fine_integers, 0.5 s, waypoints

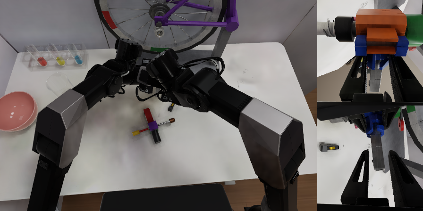R 420 -64 165, 66 4 -75, 71 -34 62, 25. L 465 -46 113, 31 -75 -58, 77 -17 62, 30. Camera 87 -3 696, 42 -3 -91, -7 -100 0
41967,-6436,16520,21407,15205,8472,2451,46535,-4568,11328,18774,11375,-1777,2972

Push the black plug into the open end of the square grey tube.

39698,-6122,13898,26634,6127,8057,3284,46322,-3506,11886,18808,11326,-1776,0
